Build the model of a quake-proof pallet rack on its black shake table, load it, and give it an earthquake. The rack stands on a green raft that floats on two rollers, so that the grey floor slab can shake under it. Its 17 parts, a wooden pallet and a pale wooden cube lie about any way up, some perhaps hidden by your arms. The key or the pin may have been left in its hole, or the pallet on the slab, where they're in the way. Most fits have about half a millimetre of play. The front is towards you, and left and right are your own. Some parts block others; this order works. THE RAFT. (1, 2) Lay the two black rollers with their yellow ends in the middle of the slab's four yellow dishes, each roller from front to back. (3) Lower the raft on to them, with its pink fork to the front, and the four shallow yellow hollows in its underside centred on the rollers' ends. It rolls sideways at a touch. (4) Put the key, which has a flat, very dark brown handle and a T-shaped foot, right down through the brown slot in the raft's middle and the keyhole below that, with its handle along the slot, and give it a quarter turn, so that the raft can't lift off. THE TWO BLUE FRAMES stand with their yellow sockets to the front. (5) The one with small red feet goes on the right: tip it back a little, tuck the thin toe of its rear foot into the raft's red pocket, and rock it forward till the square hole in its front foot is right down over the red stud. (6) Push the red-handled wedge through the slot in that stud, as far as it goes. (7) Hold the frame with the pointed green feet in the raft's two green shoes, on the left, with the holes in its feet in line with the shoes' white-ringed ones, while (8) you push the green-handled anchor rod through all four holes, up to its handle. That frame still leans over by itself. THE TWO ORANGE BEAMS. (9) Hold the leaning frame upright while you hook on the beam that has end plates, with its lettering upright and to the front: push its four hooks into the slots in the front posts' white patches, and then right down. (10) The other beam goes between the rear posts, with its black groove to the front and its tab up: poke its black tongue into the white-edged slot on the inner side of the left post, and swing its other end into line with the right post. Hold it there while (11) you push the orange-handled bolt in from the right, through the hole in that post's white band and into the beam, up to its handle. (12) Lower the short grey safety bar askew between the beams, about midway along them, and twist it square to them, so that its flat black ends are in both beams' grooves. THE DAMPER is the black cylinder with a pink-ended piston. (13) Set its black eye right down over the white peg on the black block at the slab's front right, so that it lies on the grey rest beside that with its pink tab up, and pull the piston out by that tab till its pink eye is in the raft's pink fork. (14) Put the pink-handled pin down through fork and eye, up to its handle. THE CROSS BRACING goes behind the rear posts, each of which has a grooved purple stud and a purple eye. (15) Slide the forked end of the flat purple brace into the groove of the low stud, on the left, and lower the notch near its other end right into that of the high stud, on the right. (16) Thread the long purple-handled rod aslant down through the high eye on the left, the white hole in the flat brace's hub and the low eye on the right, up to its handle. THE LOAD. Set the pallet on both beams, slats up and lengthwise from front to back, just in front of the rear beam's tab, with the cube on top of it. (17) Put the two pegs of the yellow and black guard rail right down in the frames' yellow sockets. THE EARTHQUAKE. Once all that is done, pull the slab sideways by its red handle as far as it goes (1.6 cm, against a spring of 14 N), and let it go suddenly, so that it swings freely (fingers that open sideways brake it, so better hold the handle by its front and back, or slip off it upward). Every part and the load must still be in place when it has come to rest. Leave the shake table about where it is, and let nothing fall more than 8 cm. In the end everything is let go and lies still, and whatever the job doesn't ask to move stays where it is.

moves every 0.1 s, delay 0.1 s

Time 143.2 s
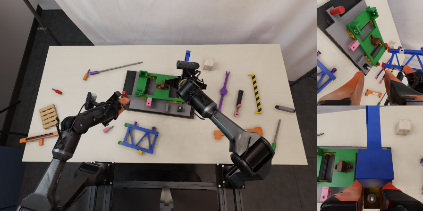C570 R521691345502582557599506487018 L460681316550568554550427546028

R505523499497502498490 L476492489531520537500
R506515499497502498490 L476491489531520537500
R506511499498502497490 L476490490530520538500
R506510499498502497490 L476489491530519538500
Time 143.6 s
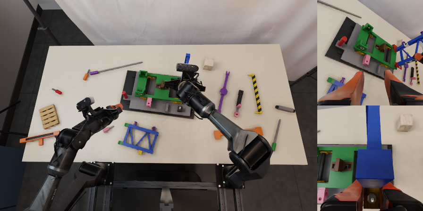C570 R521695345502583556599506486018 L453681311537566565583445508028

R506510499497502497490 L479488492527517535500
R506510499497501497490 L480487493525514532500
R506509499497501497490 L484488495521511527500
R505506499498501498490 L486489496518509523500
